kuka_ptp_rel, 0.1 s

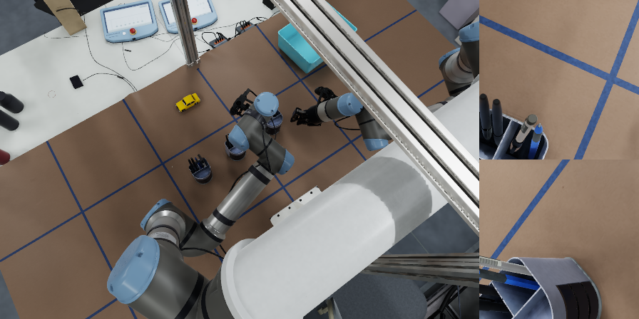R joints 23 -80 120 -64 84 123, 388 -183 155, 42 29 -86, -63 -59 -50, 32. L joints -29 -143 -98 -74 -98 -94, 453 9 197, 20 1 -98, 37 -93 7, 28. Camera 61 329 1361, 25 -17 -95, -56 -83 0

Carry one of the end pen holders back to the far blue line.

R: PTP_REL {A1 -0.03, A2 -0.03, A3 -0.01, A4 -0.05, A5 -0.07, A6 0.07}
R: GRIP(32.2)
L: PTP_REL {A1 1.99, A2 1.04, A3 0.06, A4 -4.41, A5 2.70, A6 -4.98}
L: GRIP(27.4)
